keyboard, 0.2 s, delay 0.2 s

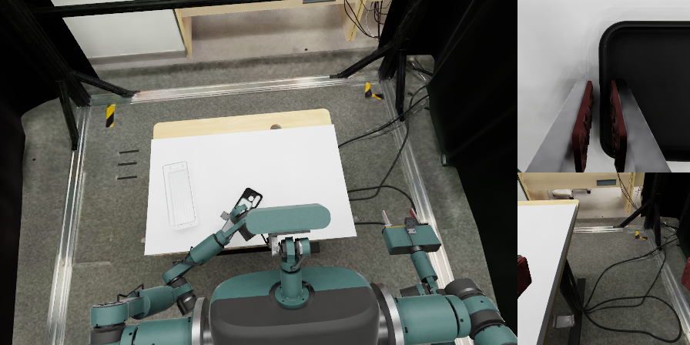R 451 1118 322, -8 39 92, 100 3 7, 86. L -123 1272 325, -16 98 9, 52 0 86, 9. Camera 1288, -2 92 39, 100 2 0

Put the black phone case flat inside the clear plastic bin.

L> r5 x9
